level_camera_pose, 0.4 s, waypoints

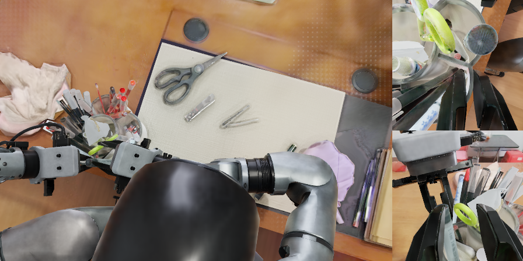R -170 560 50, -94 21 25, 27 4 96, 28. L -216 623 38, 61 79 7, 6 4 -100, 7. Camera 705, 0 99 16, 100 0 0
R457640263406521525527504596028 L446656259561579507506504400007

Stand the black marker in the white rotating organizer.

R472644258405530506497472596028 L446656259561579507506504400006
